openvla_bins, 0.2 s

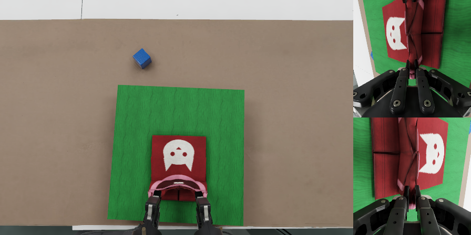R 65 230 658, -9 -52 85, -2 -85 -52, 12. L -56 229 662, 13 -52 85, -3 85 53, 12. Camera 863, -1 -12 -99

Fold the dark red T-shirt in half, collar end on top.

128 128 128 128 128 128 1 128 128 128 128 128 128 1
